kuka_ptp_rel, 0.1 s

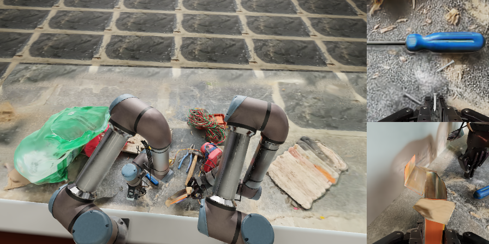R joints 73 -27 142 -167 -53 38, 243 -52 91, -29 71 -64, 93 37 0, 27. L joints 56 -27 120 -4 90 6, 288 243 15, 0 0 -100, -63 -77 0, 14. Camera -93 -15 1308, 57 -1 -82, 1 -100 2

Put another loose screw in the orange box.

R: GRIP(0.0)
L: PTP_REL {A1 -0.10, A2 -0.04, A3 0.05, A4 -0.01, A5 -0.06, A6 -0.12}
L: GRIP(0.3)
